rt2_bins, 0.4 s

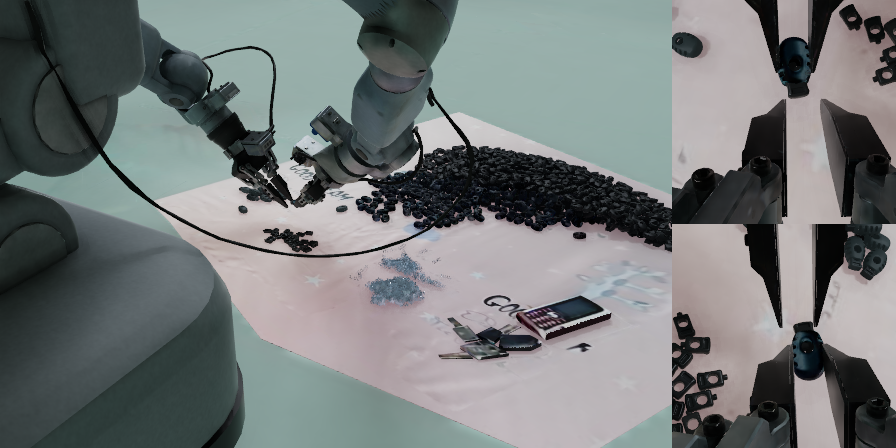R 505 -6 47, 23 69 -69, 96 -4 28, 14. L 504 24 43, 17 -63 -76, -96 6 -27, 16. Camera -604 -742 711, 76 45 -47, 51 -86 -1

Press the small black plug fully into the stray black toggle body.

0 129 129 129 129 128 128 255 128 128 127 128 128 128 216
